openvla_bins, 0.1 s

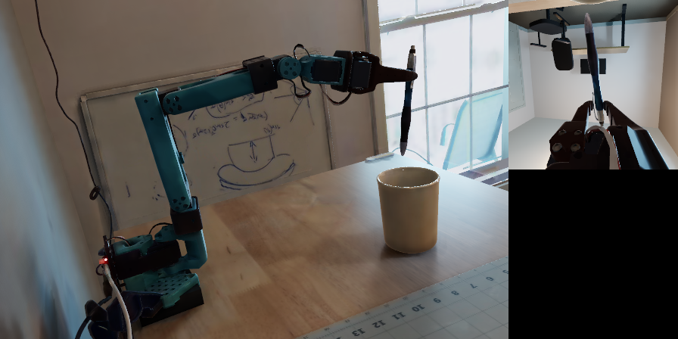R 187 -117 544, 98 3 18, -16 -30 94, 14. Camera 324, -15 -94 -32

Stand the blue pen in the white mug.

129 129 126 129 130 126 0
